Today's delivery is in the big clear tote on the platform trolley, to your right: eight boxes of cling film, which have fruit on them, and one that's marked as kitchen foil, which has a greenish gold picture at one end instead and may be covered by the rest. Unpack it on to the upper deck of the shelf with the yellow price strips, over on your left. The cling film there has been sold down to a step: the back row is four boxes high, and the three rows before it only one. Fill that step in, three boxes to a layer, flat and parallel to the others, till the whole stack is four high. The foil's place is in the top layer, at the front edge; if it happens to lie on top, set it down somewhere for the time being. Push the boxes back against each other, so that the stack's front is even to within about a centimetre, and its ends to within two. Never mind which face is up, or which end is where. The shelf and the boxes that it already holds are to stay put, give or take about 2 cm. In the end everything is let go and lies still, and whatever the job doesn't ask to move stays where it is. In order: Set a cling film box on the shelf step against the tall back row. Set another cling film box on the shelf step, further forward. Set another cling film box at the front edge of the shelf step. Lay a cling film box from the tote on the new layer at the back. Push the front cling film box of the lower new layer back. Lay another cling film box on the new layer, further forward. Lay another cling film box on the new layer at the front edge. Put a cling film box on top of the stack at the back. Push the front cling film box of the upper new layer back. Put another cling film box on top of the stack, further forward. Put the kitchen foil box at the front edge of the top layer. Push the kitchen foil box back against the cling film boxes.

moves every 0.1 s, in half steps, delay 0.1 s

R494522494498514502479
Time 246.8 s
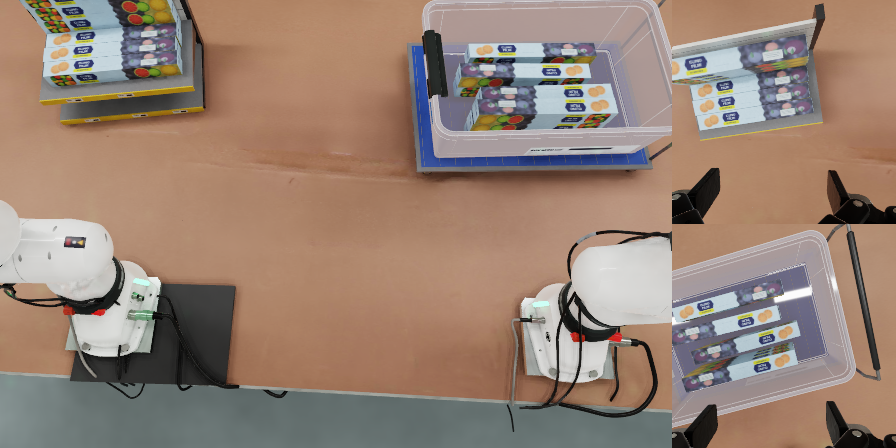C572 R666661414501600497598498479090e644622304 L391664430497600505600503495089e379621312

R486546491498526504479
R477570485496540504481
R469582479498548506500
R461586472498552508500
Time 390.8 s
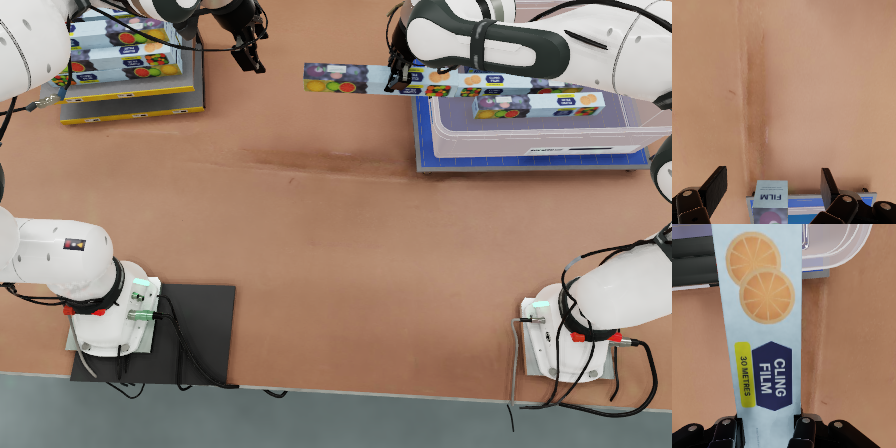C572 R534723399477597496497496400037e623626311 L471709403526596502503497600080e388621303

R409486530508500502490 L603508509494500500500
R425486528506500504490 L587508512494500500500
R429486525506500504490 L587522516
R435486527506500504490 L585534522
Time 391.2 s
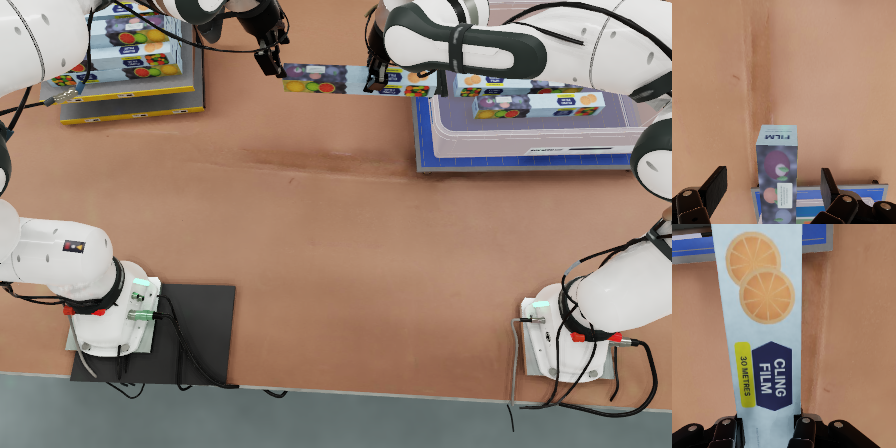C572 R523724399477597497497497400037e619629316 L481710401525597500505499600080e389622310

R439482525506500502490 L587542522
R449480522 L577534524
R459480520 L573532525500494496500
R467478520 L565528527500494496500
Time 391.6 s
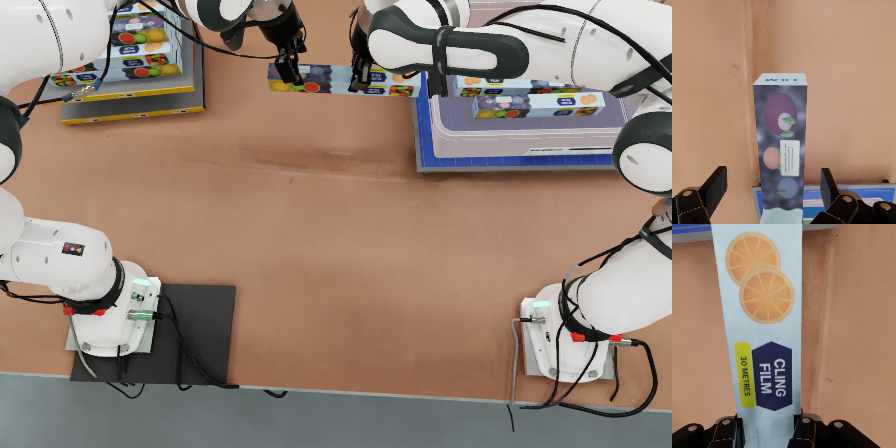C572 R515725400477597498497497400037e616632320 L490715400524597498506501600080e391623317

R473478519 L559524527502494496500
R477478519 L555522525502496496500
R481478517 L551518526502496496500
R487478517 L547514524502494496500
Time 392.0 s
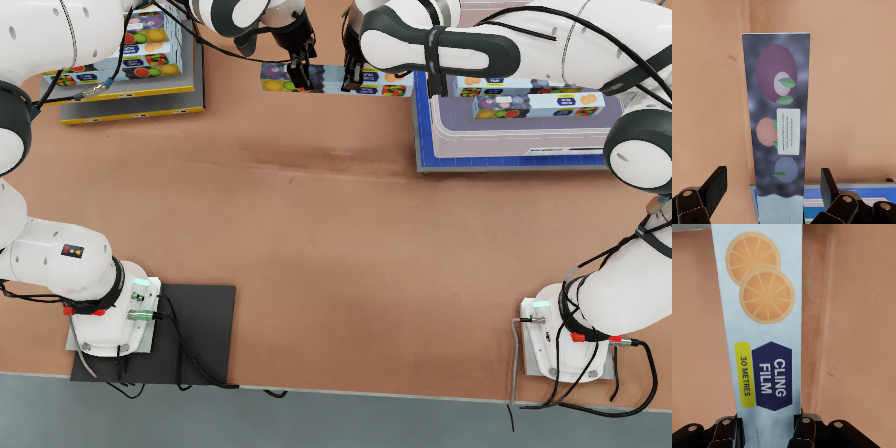C572 R512725401477597498497497400037e614634322 L494719400524597498505501600080e393625322

R491476516 L545512524502494496500
R495476516 L543512524502494498500
R495476516 L543512524502494498500
R495476516 L543512524502494496500
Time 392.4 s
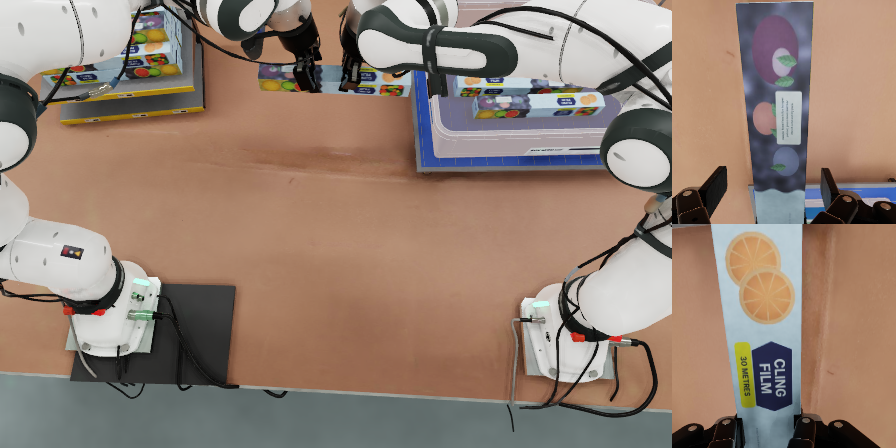C572 R511725401477597498497497400037e613634323 L497721400524597498505501600080e394626324

R495478516 L539508524502496496500
R497480512 L533504524502496496500
R496486506 L529502527502494496500
R498494502 L527500525502494496500
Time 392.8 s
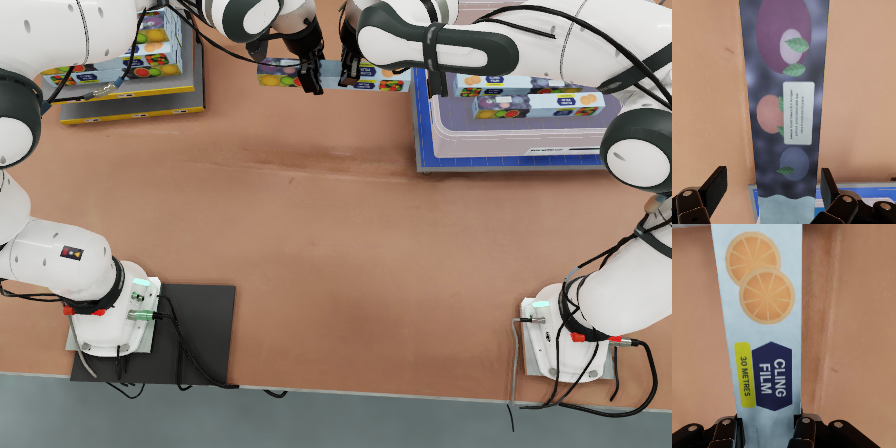C572 R511723403477597500497499400037e613634323 L499723400524597498506501600080e394627326

L527500525502494496500
L527500525502494496500
L525502521
R504502502 L519502513
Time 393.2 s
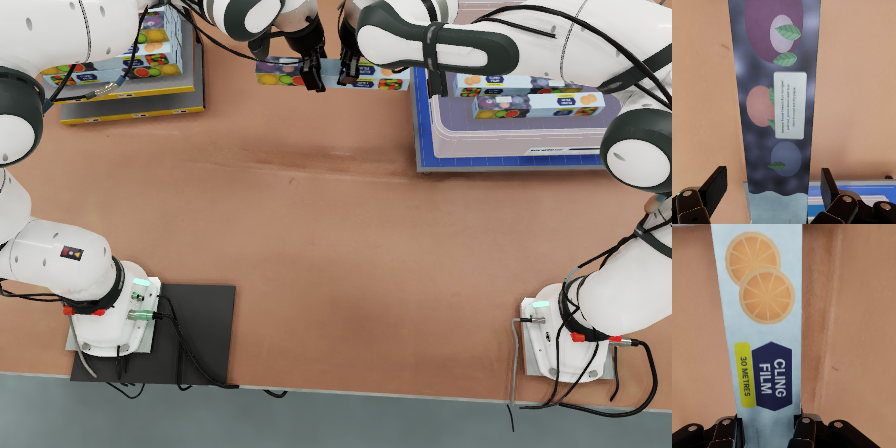C572 R510722403477597500497499400037e613634323 L500722402525597499504500600080e395627327

L512502505
L504500502
hold
L496496498
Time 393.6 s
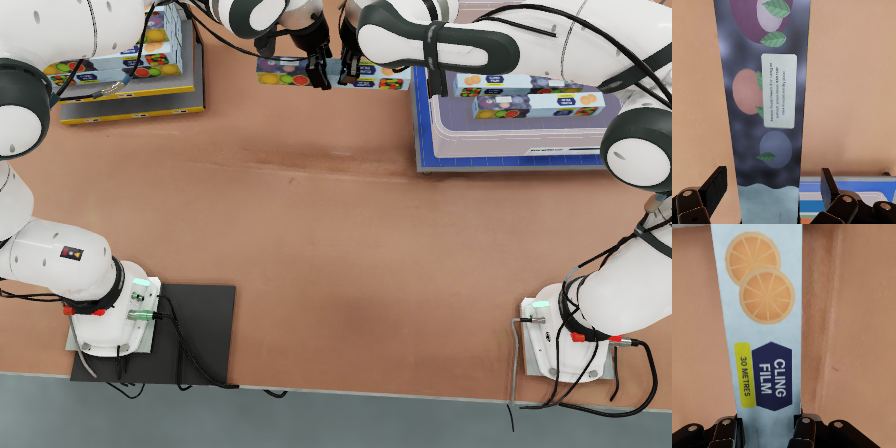C572 R510723403477597500497499400037e613634323 L503723404526596498503501600080e395629330

L494496496
L494496496
L492498496
L492498498
L492498498
L492498498
L492498498
L492498498
L492500498
L492500498
L494502498
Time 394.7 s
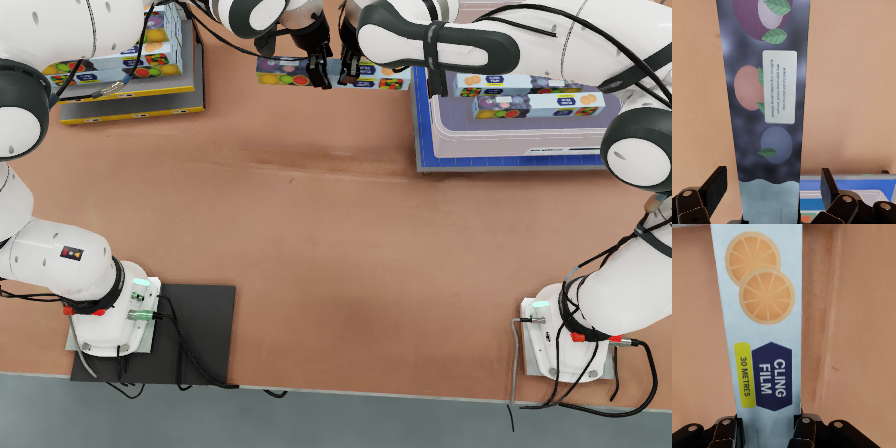C572 R510723403477597500497499400037e613634323 L503722404526596499503500600080e395628329

L496502498
hold
hold
hold
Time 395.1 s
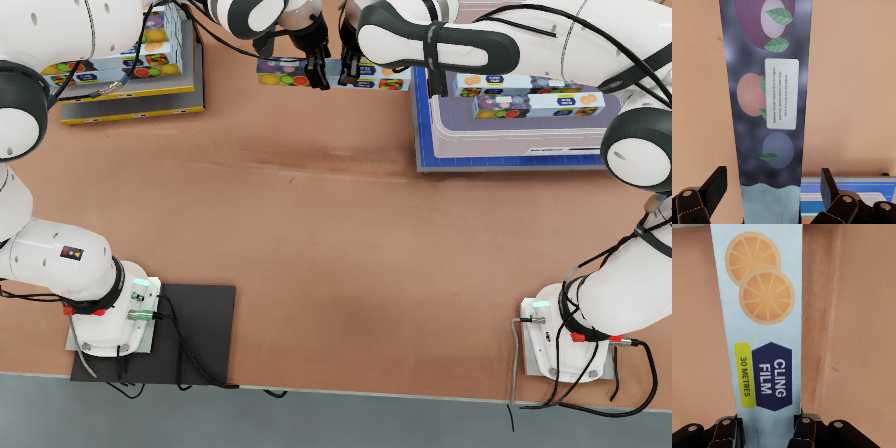C572 R510723403477597500497499400037e613634323 L502723403526597499503500600080e395628329

hold
L502500500500500500460
L502500500500500500460
L502500500500500500460
L502500500500500500460
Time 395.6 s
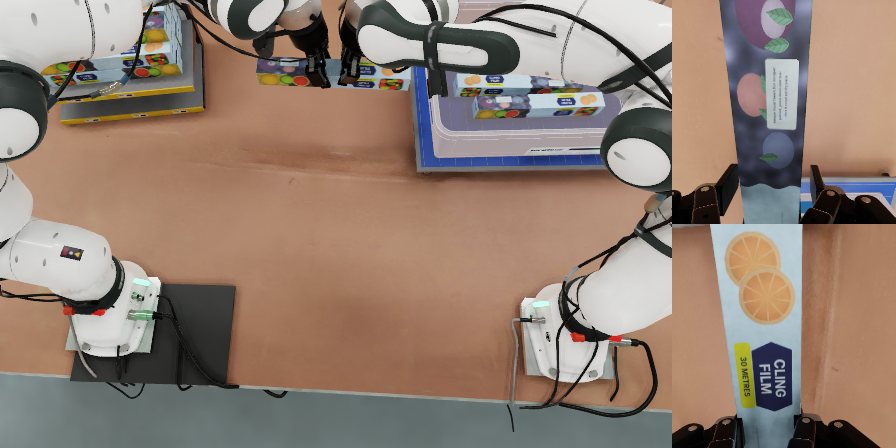C572 R510723403477597500497499400037e613634323 L502723403526597499503500600056e395628329

L502500500500500500460
L502500500500500500460
L502500500500500500463
L502500500500500500463
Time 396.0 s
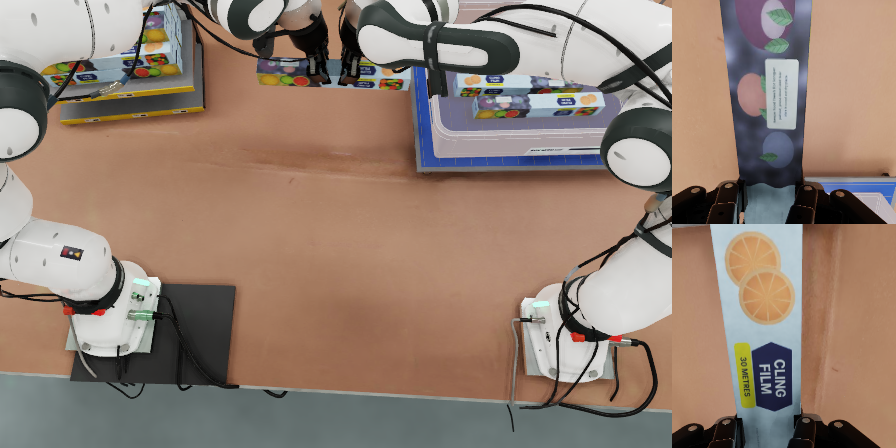C572 R511723403477597500497499400037e613634323 L502723403526597499503500600037e395628329

L502500500500500500463
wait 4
R500498500500500502540
R500498500500500502540
R500498500500500502540
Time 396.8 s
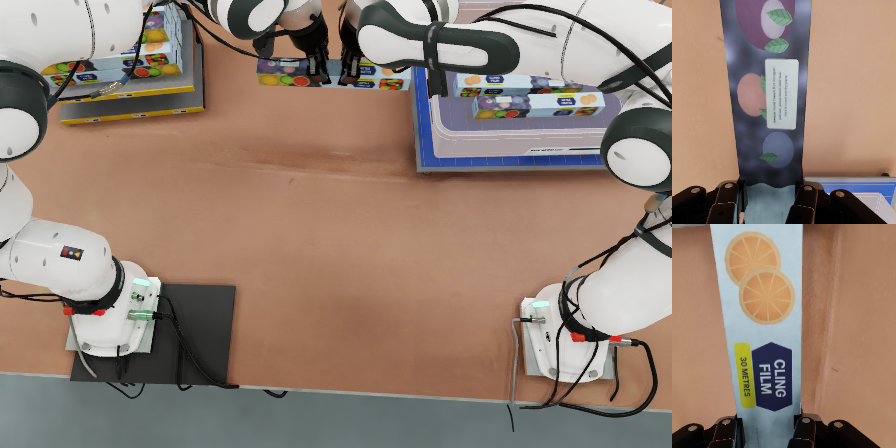C572 R511723403477597500497499400037e613634323 L502723403526597499503500600037e395628329

R500500498500500500532
R500502494498500500519
R500504494498500500507
R500504494
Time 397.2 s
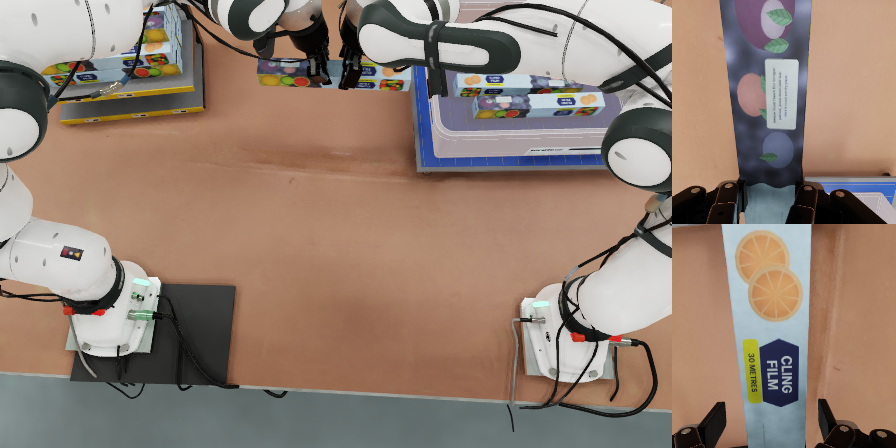C572 R511722404476597500497500400079e614634323 L502723403526597499503500600037e395628329

R500504494
R500502494
R498500496
R498500496
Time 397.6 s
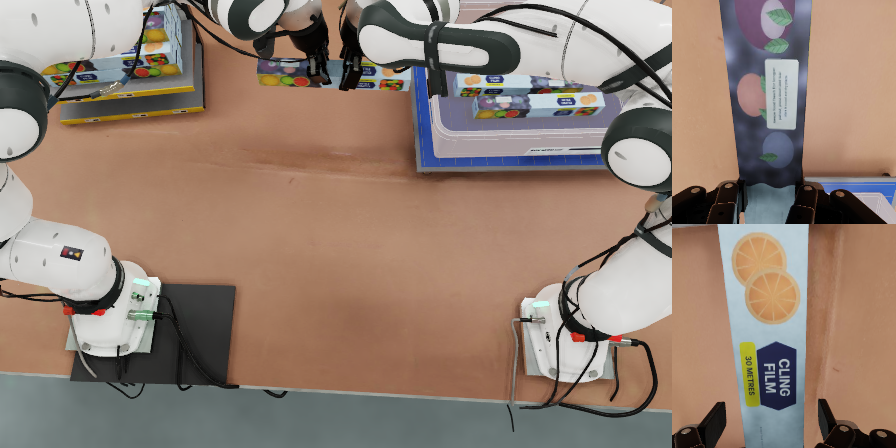C572 R511723403476597500497499400078e614634323 L502723403526597499503500600037e395628329

R498498496
hold
R520480497 L480498507
R544460498 L459498512502498500490
R572452499500500500479 L435498515504498500490
R594450500500500498479 L415498514506498500490
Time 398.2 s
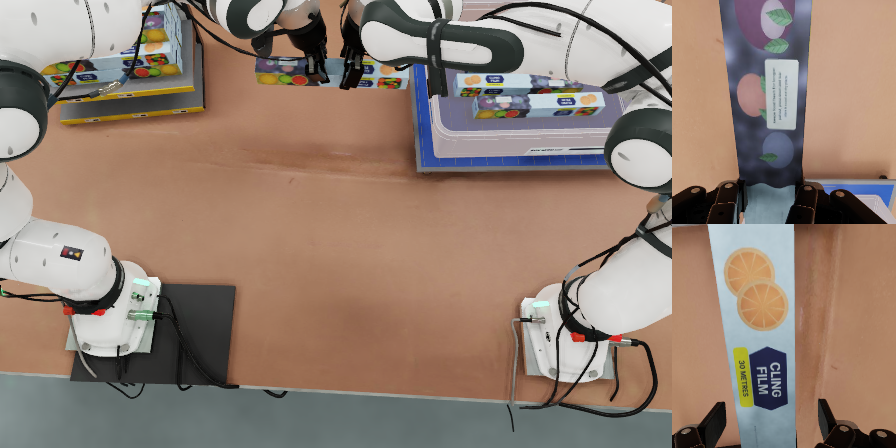C572 R512720403475597500498499400077e615633322 L500723405525597500502500600037e395628328

R606454499500500496481 L404496511508500500490
R584468496 L424494500506500498490
R584488494 L420494500506498498490
R586502498 L422494500506498496490
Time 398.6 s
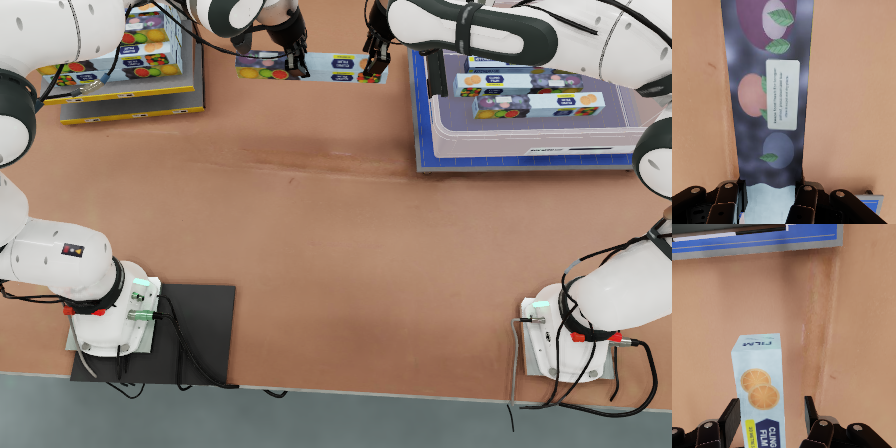C572 R525713404475597500498499400057e621628315 L489723408523597503500497600037e392626324

R596512503 L414496502506500496490
R582510506 L428496499506500496490
R585508510 L424496502506500496490
R587506510502498498500 L422496500506498496490
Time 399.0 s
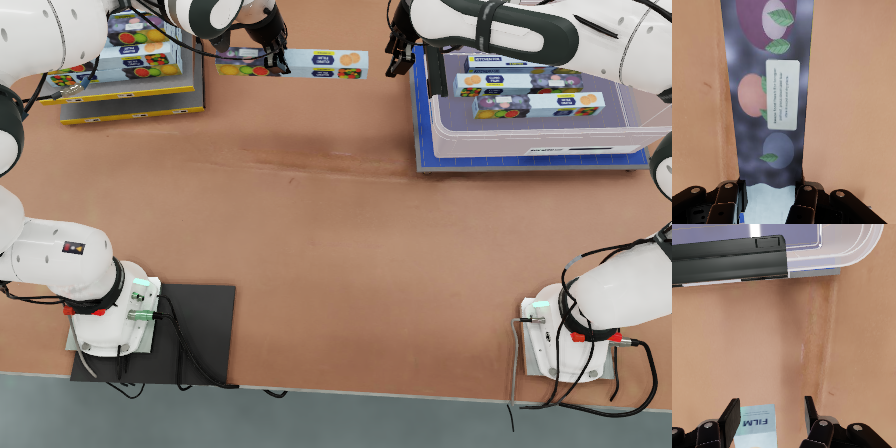C572 R537715405476597499498498400057e624626311 L478723411523597506498494600037e390623318

R593506510 L416498502506498496490
R578504508 L428498499506500496490
R581504510 L426498502506500496490
R583504510 L424498502508500496490
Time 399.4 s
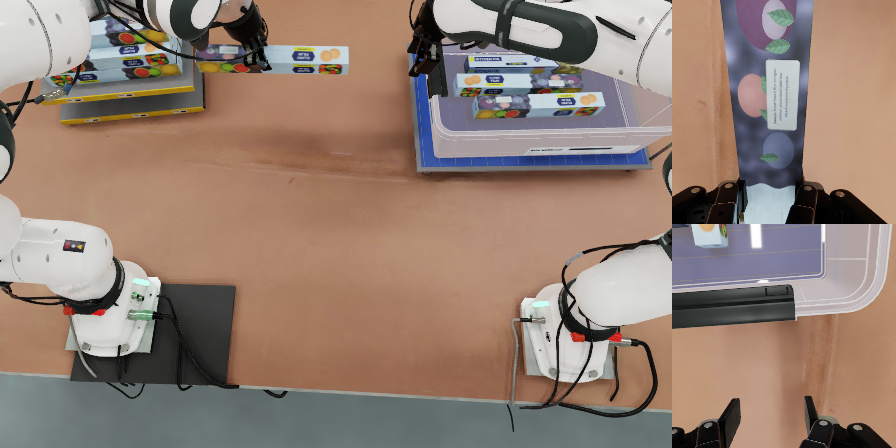C572 R549716406477597498499498400057e627624307 L468723413522597509497492600037e388622313

R591504512 L418498504508498496490
R577502510 L430498501506500496490
R579502510502498500500 L428498499506500496490
R581504510 L426496502508500496490
